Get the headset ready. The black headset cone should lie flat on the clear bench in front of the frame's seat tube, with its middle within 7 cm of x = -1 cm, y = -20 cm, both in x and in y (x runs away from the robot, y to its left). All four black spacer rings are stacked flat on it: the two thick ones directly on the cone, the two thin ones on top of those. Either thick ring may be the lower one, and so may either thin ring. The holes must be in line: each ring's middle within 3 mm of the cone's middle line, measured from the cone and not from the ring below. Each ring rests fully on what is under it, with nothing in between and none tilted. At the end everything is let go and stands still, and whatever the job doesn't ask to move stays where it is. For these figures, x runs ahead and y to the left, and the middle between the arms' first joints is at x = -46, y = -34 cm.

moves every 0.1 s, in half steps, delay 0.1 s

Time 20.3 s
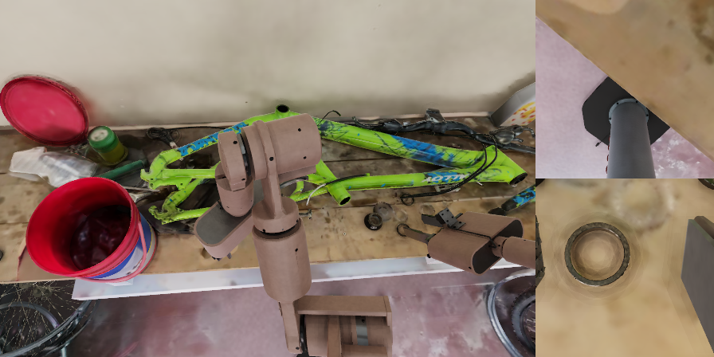C563 R600676309469583546583501555054e689629257 L490655294499600502569499572081e517622252

R606514482492500492500e566522474
R546508494e529508488
R512502498
hold
hold
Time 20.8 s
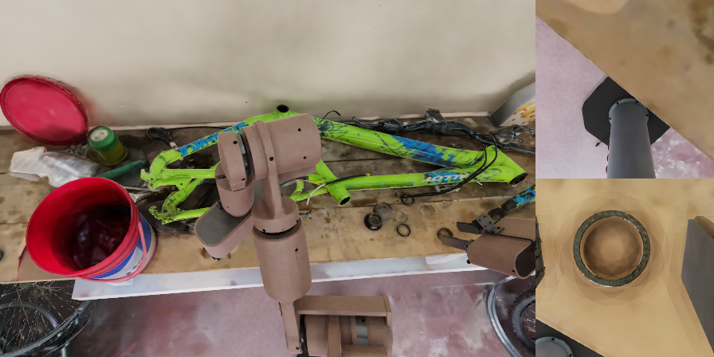C563 R619679306473587542584499555054e702634252 L490655294499600502569499572081e517622252

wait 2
R498506504
R496510505
R496508505
R496506505
R498508506e507490514
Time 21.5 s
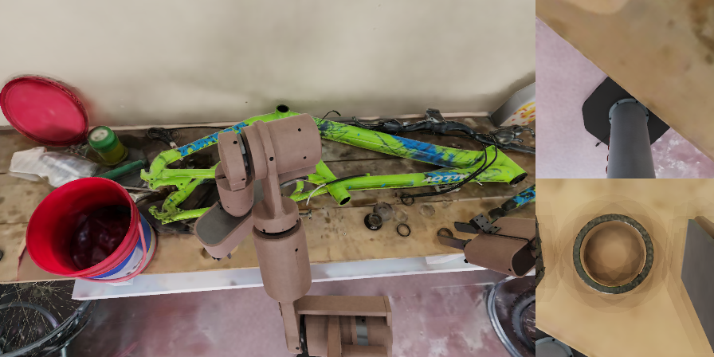C563 R618680307473587542584500555054e702634252 L490655294499600502569499572081e517622252

R498508504e509488515
R497504503
R498504504
R498504504
R499504502
